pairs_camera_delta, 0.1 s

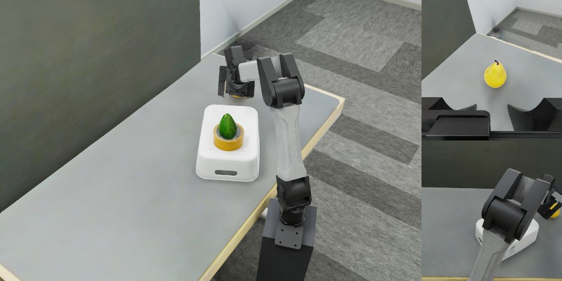R 87 -160 1527, 0 1 100, 100 7 0, 74. Camera 979, 0 -74 -68

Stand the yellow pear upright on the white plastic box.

position x=+7 y=-4 z=+45 rotation rx=+0.4 ry=+2.5 rz=-1.2
